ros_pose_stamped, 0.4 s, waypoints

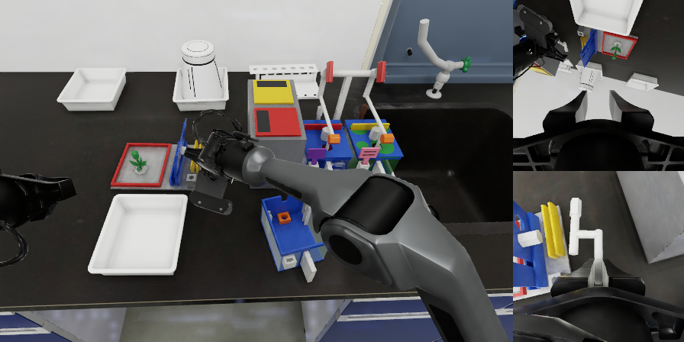R 467 51 81, 59 6 -81, -24 -94 -24, 9. L 260 263 272, 79 -16 -59, 1 97 -26, 29. Camera 2 -3 604, 66 -3 -75, -2 -100 3
right_pose: {position: {x: 0.4672, y: 0.0506, z: 0.0810}, orientation: {x: -0.939, y: 0.152, z: -0.299, w: 0.080}}
right_gripper: {position: 0.0090}
left_pose: {position: {x: 0.2599, y: 0.2630, z: 0.2721}, orientation: {x: -0.055, y: 0.890, z: -0.119, w: 0.436}}
left_gripper: {position: 0.0292}

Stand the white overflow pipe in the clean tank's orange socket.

right_pose: {position: {x: 0.4518, y: 0.0572, z: 0.1381}, orientation: {x: -0.856, y: 0.429, z: -0.133, w: 0.256}}
right_gripper: {position: 0.0000}
left_pose: {position: {x: 0.2751, y: 0.1935, z: 0.2862}, orientation: {x: -0.278, y: 0.853, z: -0.350, w: 0.271}}
left_gripper: {position: 0.0289}
